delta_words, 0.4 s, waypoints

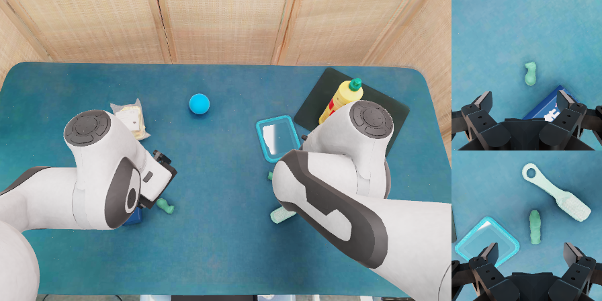R 196 735 236, -10 99 8, -46 2 -89, 85. L -161 736 180, 10 99 -4, -55 2 -83, 85. Camera 857, 2 93 36, 100 -2 0

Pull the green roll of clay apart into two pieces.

R left 2 up 1 near 10 tipnear 1 ccw 1 tipleft 1 open 1 L left 3 up 2 near 10 tipnear 1 tipleft 1 open 1
